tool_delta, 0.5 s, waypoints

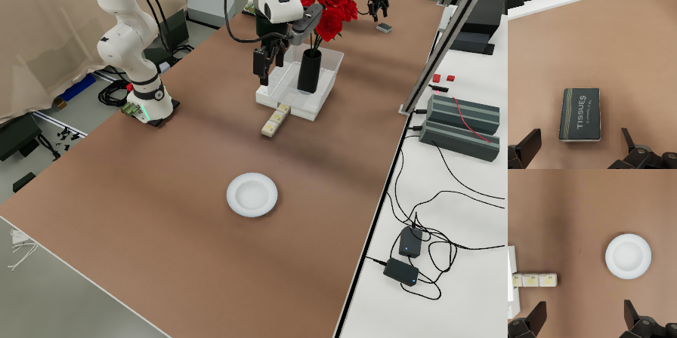R 37 446 622, 2 100 -2, -48 -1 -88, 88. L 740 822 1674, 34 82 -46, -79 -1 -61, 88. Camera 872, -2 81 58, 100 2 0

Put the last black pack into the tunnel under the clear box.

R500500500500500500499 L502495509501499500501
